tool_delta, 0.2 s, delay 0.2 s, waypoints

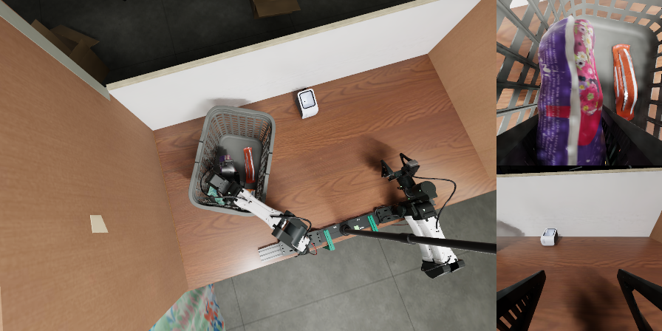R 662 1023 266, -32 12 94, 95 -1 32, 94. L -93 1070 203, -10 83 55, 99 6 9, 50. Camera 1190, 0 97 22, 100 0 0

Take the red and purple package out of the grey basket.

L507499490504500499491
